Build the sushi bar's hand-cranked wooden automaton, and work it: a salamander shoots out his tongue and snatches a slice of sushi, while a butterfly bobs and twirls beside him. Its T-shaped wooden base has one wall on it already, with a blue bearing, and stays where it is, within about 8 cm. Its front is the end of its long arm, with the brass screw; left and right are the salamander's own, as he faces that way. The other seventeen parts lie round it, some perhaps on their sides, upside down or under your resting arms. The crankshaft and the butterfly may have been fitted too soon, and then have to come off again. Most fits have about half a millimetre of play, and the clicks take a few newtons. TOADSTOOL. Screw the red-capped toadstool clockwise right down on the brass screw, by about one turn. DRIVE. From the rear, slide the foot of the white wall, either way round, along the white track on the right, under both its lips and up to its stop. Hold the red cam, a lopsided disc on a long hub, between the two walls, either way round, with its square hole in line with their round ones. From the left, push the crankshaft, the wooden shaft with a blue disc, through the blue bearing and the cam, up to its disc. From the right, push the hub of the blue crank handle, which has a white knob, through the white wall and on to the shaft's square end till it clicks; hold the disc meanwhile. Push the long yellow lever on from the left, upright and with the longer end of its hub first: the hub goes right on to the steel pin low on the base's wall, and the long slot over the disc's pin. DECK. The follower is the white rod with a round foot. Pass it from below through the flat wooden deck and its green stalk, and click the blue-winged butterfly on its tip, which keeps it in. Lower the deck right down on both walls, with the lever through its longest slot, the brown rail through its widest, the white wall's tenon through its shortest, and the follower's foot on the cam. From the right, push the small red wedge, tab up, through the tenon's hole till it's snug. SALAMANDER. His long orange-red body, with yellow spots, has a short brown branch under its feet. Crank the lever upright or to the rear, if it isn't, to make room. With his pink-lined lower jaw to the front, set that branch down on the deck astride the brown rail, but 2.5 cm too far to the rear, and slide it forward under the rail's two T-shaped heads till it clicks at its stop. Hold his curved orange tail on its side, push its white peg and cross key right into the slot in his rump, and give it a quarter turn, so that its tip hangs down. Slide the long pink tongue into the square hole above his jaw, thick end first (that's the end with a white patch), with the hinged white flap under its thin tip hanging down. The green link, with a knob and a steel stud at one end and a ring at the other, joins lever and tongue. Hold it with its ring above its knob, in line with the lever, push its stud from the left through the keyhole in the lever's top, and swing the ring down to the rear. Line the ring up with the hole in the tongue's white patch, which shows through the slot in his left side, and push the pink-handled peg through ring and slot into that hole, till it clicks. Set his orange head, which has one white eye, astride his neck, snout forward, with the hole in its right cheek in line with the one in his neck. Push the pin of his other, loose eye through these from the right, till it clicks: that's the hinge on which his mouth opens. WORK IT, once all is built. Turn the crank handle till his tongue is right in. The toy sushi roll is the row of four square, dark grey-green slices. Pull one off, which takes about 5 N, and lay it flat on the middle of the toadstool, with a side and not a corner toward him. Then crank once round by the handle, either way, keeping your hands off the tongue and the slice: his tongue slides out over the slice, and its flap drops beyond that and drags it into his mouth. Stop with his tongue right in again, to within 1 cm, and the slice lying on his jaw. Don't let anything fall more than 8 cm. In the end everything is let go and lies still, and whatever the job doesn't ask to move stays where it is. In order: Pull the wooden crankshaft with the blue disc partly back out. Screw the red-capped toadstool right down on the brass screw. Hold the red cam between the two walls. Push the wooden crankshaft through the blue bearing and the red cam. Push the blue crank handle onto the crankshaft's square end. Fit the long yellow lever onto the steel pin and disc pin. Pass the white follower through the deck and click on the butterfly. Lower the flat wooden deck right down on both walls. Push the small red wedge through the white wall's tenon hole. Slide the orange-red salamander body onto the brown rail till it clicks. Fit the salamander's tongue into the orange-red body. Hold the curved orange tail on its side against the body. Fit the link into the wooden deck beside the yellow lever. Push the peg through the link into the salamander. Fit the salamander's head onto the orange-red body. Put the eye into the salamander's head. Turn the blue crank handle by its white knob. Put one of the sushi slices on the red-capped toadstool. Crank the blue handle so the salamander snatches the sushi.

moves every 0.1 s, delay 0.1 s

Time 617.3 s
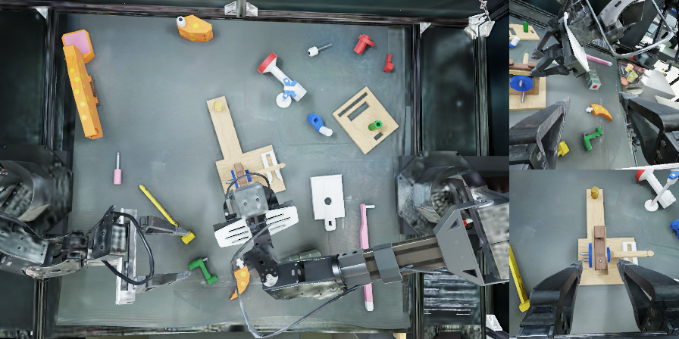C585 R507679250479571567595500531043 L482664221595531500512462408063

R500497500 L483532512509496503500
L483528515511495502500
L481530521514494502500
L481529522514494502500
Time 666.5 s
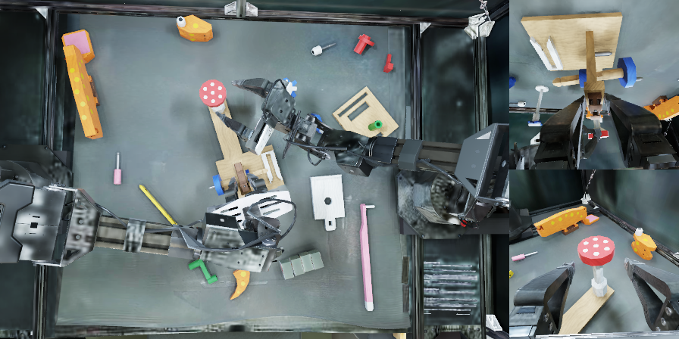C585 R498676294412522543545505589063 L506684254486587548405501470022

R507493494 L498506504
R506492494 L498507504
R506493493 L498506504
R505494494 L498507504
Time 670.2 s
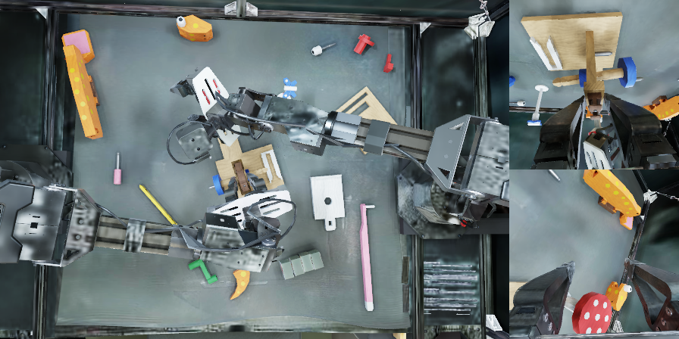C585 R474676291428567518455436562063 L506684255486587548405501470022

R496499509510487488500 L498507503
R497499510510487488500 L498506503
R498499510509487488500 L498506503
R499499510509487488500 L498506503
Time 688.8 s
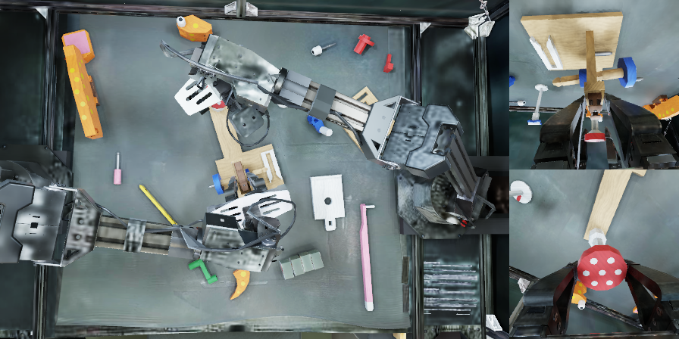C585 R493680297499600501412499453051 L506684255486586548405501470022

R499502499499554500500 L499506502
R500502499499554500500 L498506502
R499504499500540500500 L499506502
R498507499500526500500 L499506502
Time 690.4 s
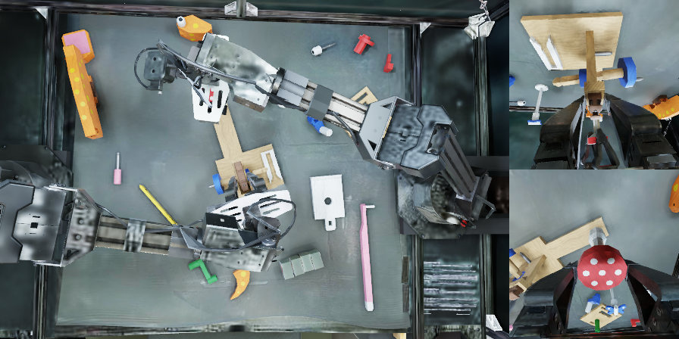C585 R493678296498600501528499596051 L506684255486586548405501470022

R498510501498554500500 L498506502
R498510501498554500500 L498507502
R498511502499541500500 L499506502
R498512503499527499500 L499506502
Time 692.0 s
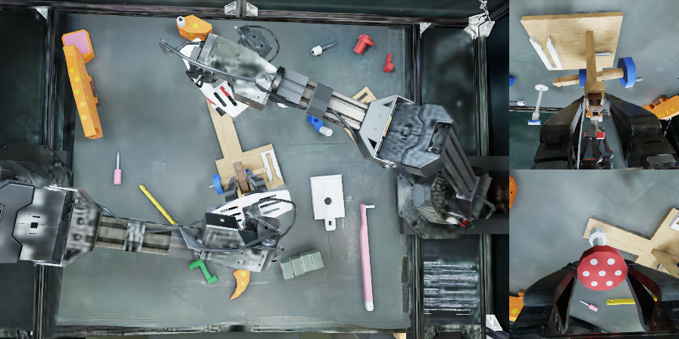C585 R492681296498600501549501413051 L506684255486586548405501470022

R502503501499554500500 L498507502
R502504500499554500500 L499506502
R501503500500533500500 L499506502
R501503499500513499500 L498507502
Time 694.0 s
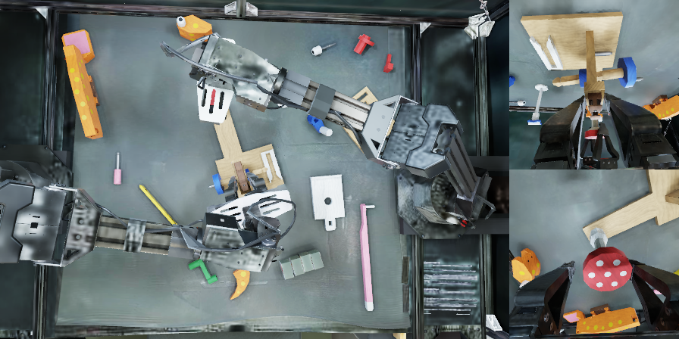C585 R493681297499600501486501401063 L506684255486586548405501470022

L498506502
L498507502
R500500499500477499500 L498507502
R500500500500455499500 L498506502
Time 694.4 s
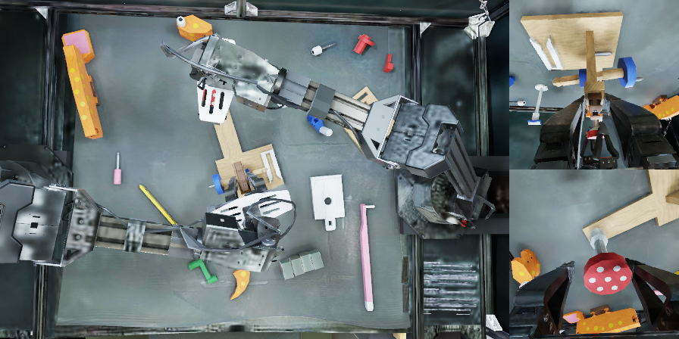C585 R493682297499600501495501400063 L506684255486586548405501470022

R499500500501443499500 L499506501
R498497500501441500500 L499506502
R498497501501441500500 L498507502
R498497502501441500500 L498507502
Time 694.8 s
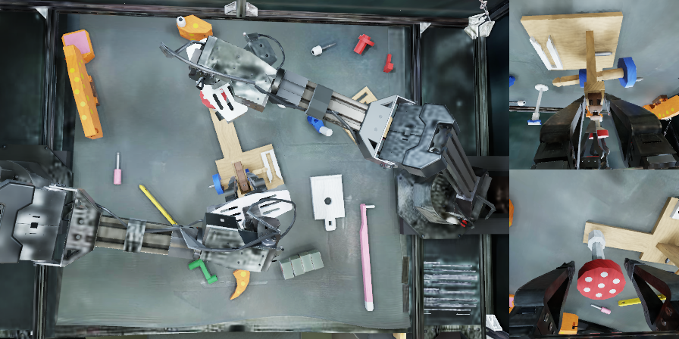C585 R493683296500600501566501424063 L506684255486586548405501470022

R498496502501441501500 L498507502
R498497501501441501500 L499506501
R497496502501441501500 L499506502
R497496503501441501500 L499506502
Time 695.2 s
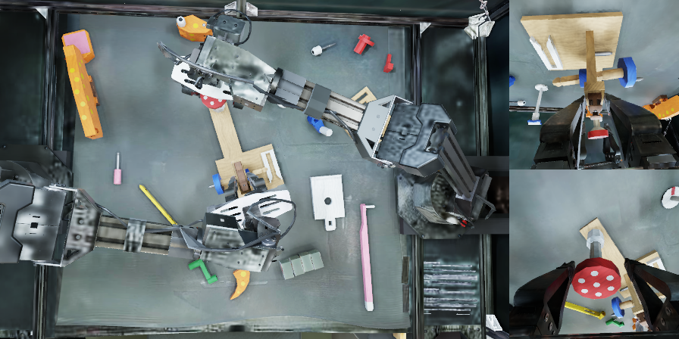C585 R493683296500600500600500492063 L506684255486586548405501470022

R497496501501441500500 L498507502
R498496502501441500500 L498507501
R497496501501440501500 L498506502
R497496501501440501500 L499506501
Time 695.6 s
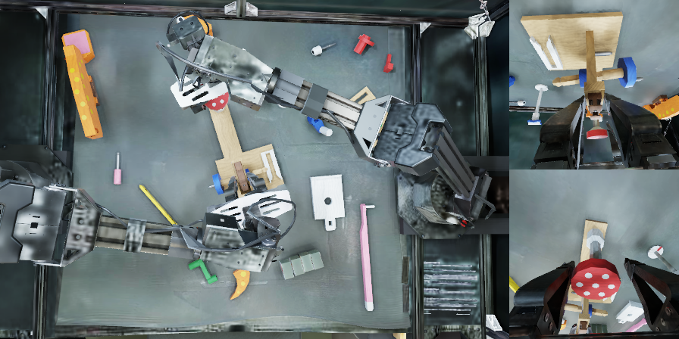C585 R494683296501600500576499565063 L506684255486586548405501470022

R496495501501440501500 L498506502
R496494500501440501500 L498507502
R496495499501441501500 L498507502
R496495499501441501500 L498506502
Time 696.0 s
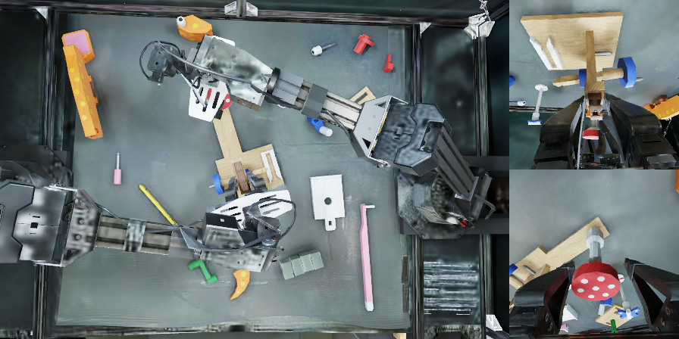C585 R494683297501600501509499600063 L506684255486586548405501470022

R496495498501440501500 L499506502
R497495498501440501500 L498506502
R497494498500440501500 L498507502
R498491498500440501500 L498506502
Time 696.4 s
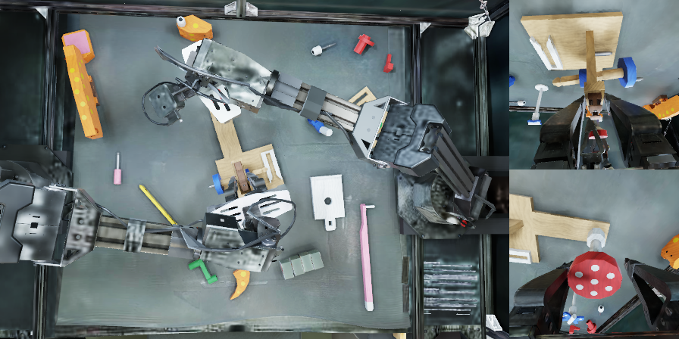C585 R494685297502600501436501577063 L506684255486586548405501470022

R498489498500440502500 L499506502
R498488497500441502500 L499506502
R497487498501441502500 L498507502
R497487498500440503500 L498507502
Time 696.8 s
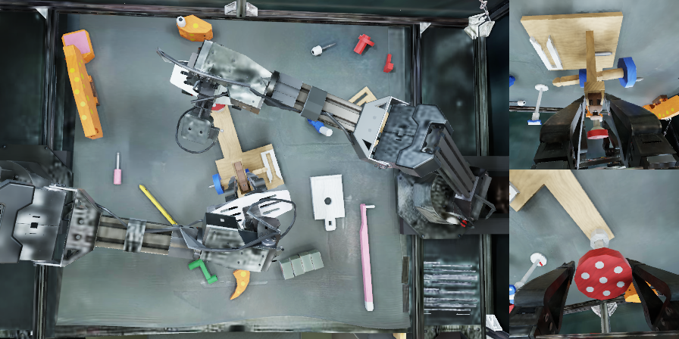C585 R494685297502600501401502510063 L506684255486586548405501470022

R498487498500440502500 L498507502
R498487498500440502500 L499506501
R499488499501441502500 L498506502
R499487499501441502500 L498507502
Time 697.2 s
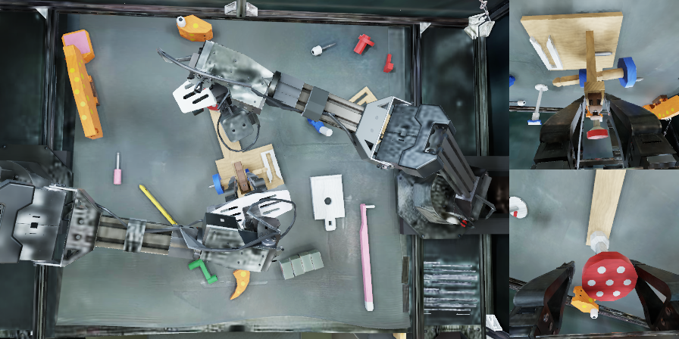C585 R493685297502600501423502436063 L506684255486586548405501470022

R499487499501463502495 L498507502
R499488500500486502495 L498507502
R500488500500497502494 L499506502
R500488501500499502494 L498506502
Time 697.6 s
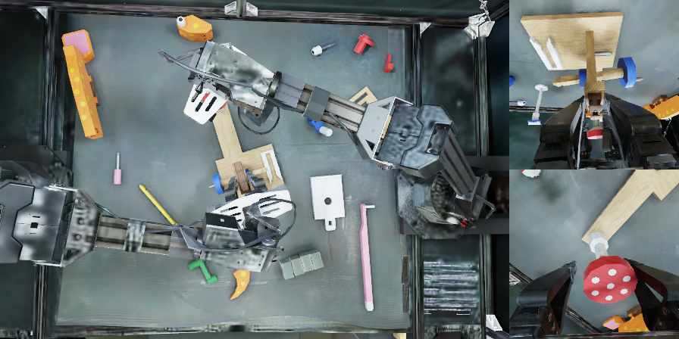C585 R493685296502600501446502416057 L506684255486586548405501470022

R499487501501499503494 L498507502
R499488501501499503494 L499506502
R499490501500499502494 L498506502
R500495501500500501494 L498507502
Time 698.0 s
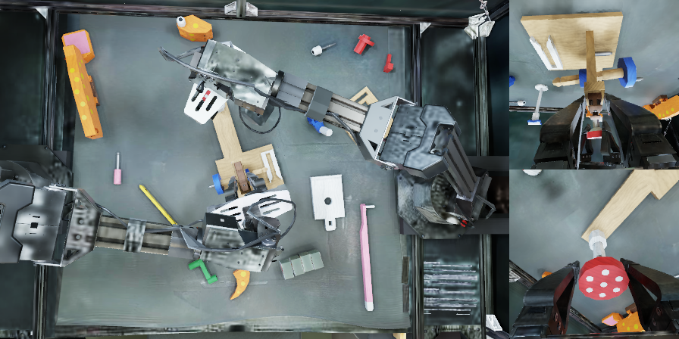C585 R493683296500600501447501415048 L506684255486586548405501470022

R500496501500500501494 L499506501
R499497501500500501495 L499506502
R499497501500500501495 L498507502
R500499501500500500507 L498506502
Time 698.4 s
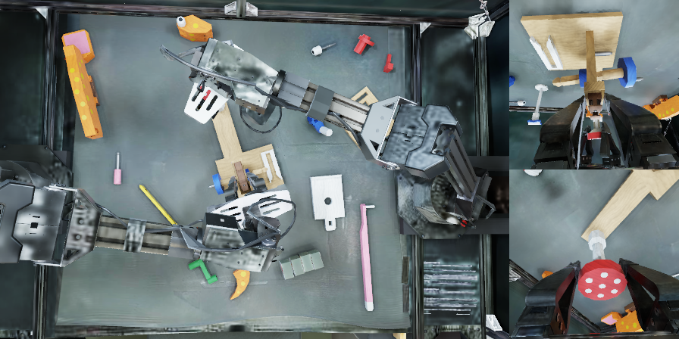C585 R493682296500600501447501415048 L506684255486586548405501470022

R500498502 L498507502
R499498501 L498506502
R499499501 L498506502
R499501500501507500500 L499506502
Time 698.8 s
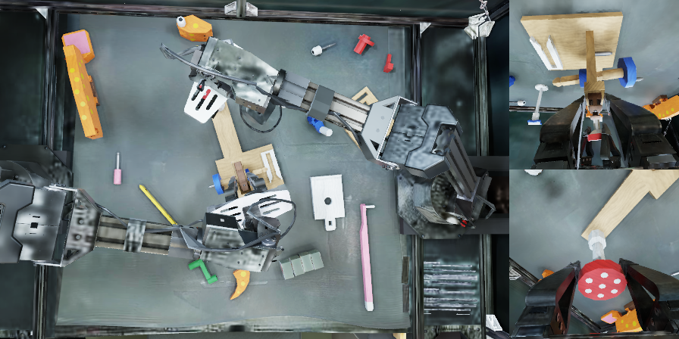C585 R493681296499600501447500415048 L506684255486586548405501470022

R500503500500514500500 L499506502
R500503500500531500500 L498507502
R501503499499545500500 L498507502
R501503498499552500500 L499506501
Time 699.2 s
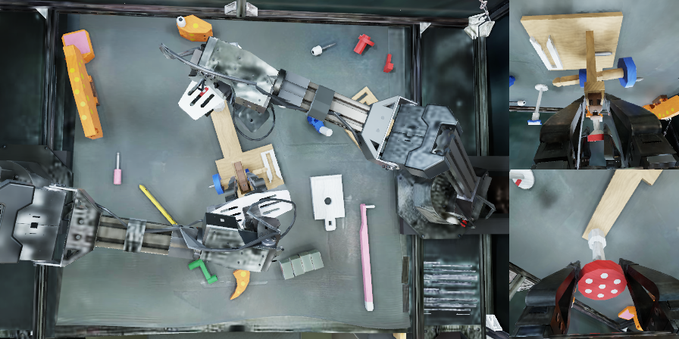C585 R493681297499600501421500439048 L506684255486586548405501470022

R500503498499553500500 L499506502
R500503497499553501500 L498507502
R499503497499553501500 L498506502
R499505496499539500500 L498507502
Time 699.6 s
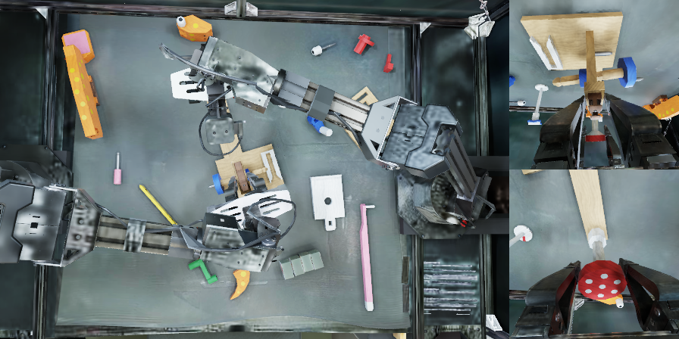C585 R493681297499600502400498505048 L506684255486586548405501470022

R499506496499526499500 L498506502
R498506495499533500500 L499505502
R498507495499545500500 L498507502
R498508495498551500500 L498507502
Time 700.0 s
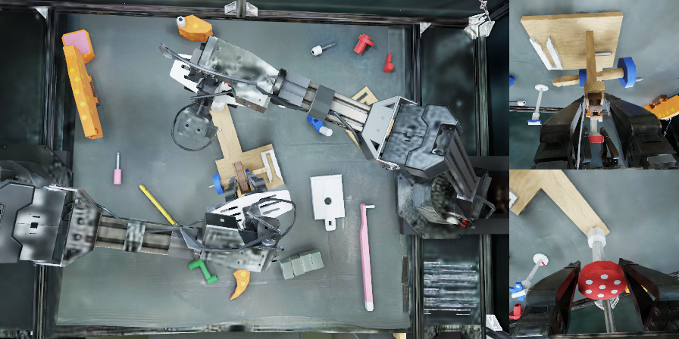C585 R493681298498600502414498550048 L506684255486586548405501470022

R498508495498552500500 L498507502
R498510495498552500500 L499506502
R498511495497553499500 L499506502
R498512496498539499500 L498507502
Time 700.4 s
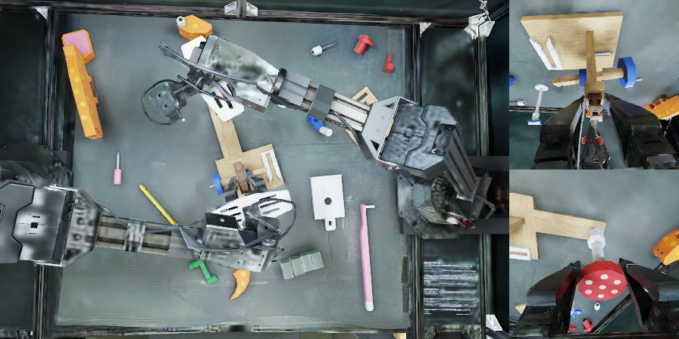C585 R493680297498600502466497594047 L506684255486586548405501470022

R497513495498525499500 L498507502
R497512496498533499500 L498507502
R498512496498545499500 L499506502
R499512496498552499500 L498506502
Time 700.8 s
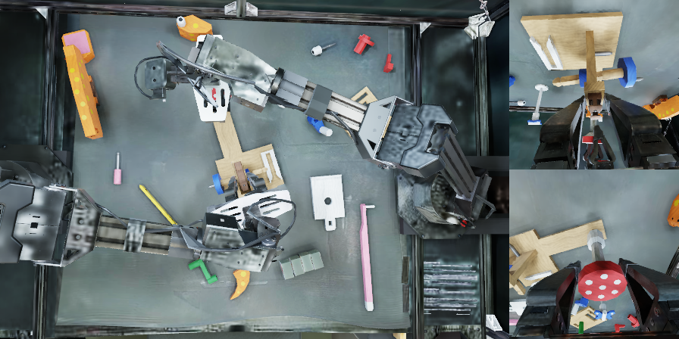C585 R493680297498600502512498599047 L506684255486586548405501470022

R498511497498553500500 L499506502
R498511497498553500500 L499506502
R498511497498553500500 L498507502
R498511498498540500500 L498507502
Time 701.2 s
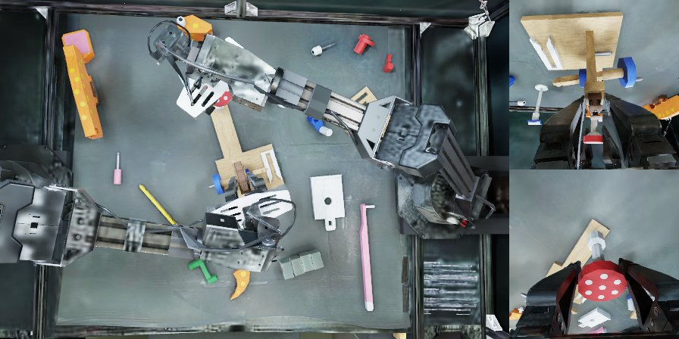C585 R493680297498600502573500568047 L506684255486586548405501470022

R499512499499526499500 L498507502
R499513498498533499500 L498506502
R500512498498545499500 L498506502
R501513498497552499500 L498506502
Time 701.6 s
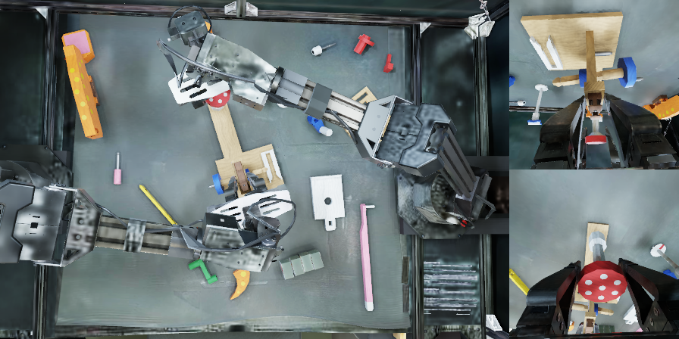C585 R492680297497600502596502528047 L506684255486586548405501470022

R501512499498553499500 L499506502
R501510499498553499507 L499506502
R501509499498553499500 L498507502
R502509500499540499500 L498507502
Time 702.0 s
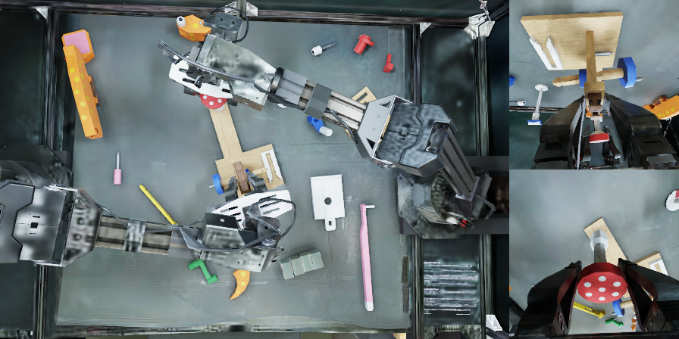C585 R492682296498600501591502459045 L506684255486586548405501470022

R502509499499527499500 L498506502
R502507499499534500500 L498506502
R502504499499546500500 L499506502
R502503498499552500500 L499506502
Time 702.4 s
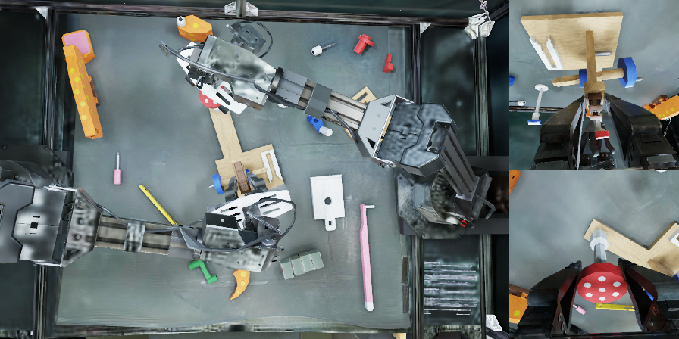C585 R492684297498600501562502422045 L506684255486586548405501470022

R501502498499552500500 L498507501
R502503498499553500500 L498506502
R501502497499553500500 L498507502
R502502497499533500500 L499505502
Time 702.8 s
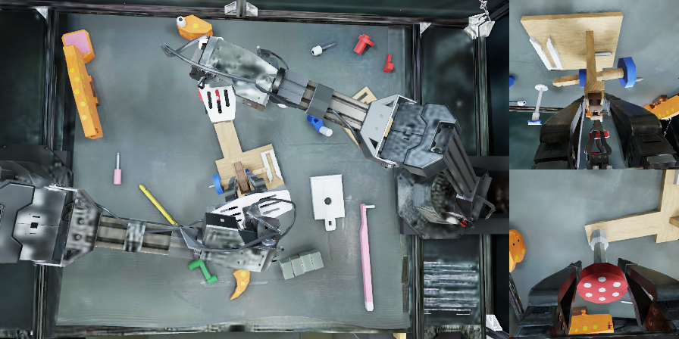C585 R493684297498600501497501400045 L506684255486586548405501470022

R501503496499513499500 L499506502
R501502496 L498507502
R501502496 L498506502
R500502496 L498507502
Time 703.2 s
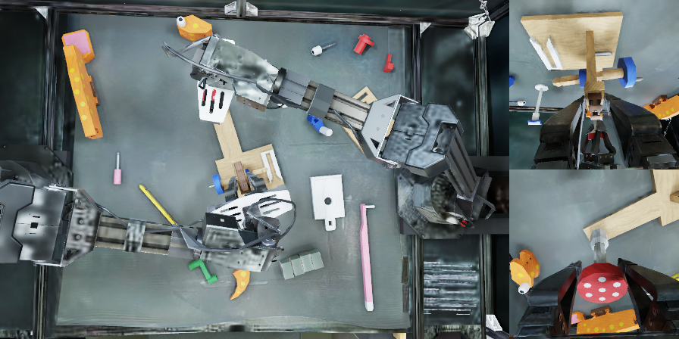C585 R493684297498600501486501401045 L506684255486586548405501470022

R500502497 L499505502
R501503496 L499506501
R500502497 L498507502
R500501498 L498507501
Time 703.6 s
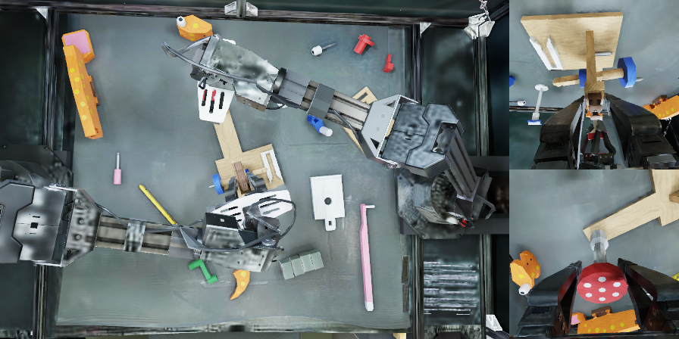C585 R493684297499600501485501401045 L506684255486586548405501470022

R500502497 L498506502
R500502498 L499506501
R500501498 L498506502
R500502498 L498507502
L498506502
L498506502
L499506502
L499506502
L498507502
R500501500500500500519 L498507502
R500501500500500500519 L499506502
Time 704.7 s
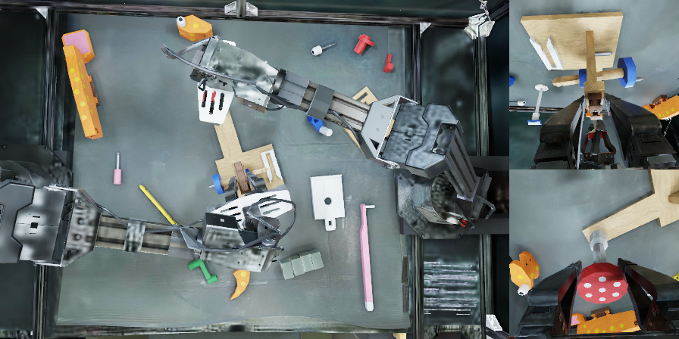C585 R493684296499600501486501401052 L506684255486586548405501470022

R500501501500500500511 L499506502
R501501502 L498507502
R501501502 L498507502
R501501503 L498506502
R501501502 L498506501
R500492502 L498506502
R499484501 L499506502
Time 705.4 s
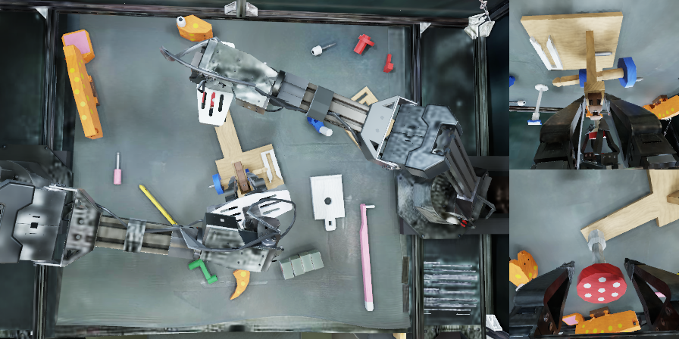C585 R493683296499600501486501401063 L506684255486586548405501470022

R499477502 L498506502
R499478502 L499506502
R498479502 L499506501
R498479502 L498507502
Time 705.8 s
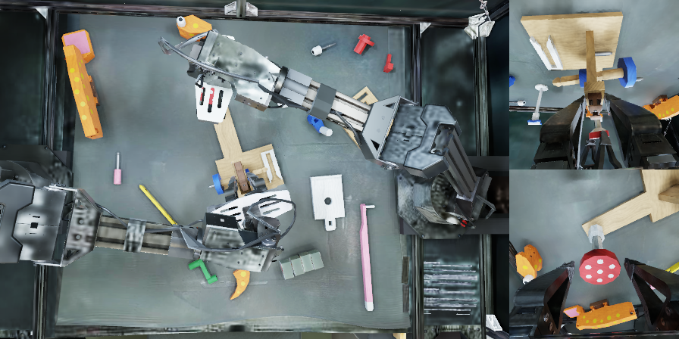C585 R492675296499600501486501401063 L506684255486586548405501470022

R499488502501478499500 L498507501
R500496502501456499500 L498506502
R499501502501443499500 L498507502
R499502502501442499500 L498507502
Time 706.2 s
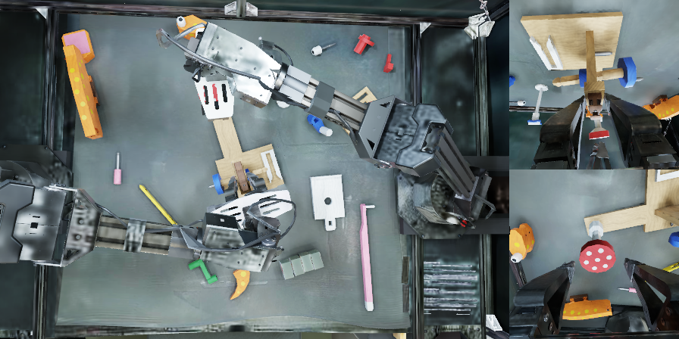C585 R492671296499600501532502405063 L506684255486586548405501470022

R499502503501442499500 L498506502
R499502504501442499500 L499506502
R500502504501441499500 L499506502
R500502503501441499500 L499506502
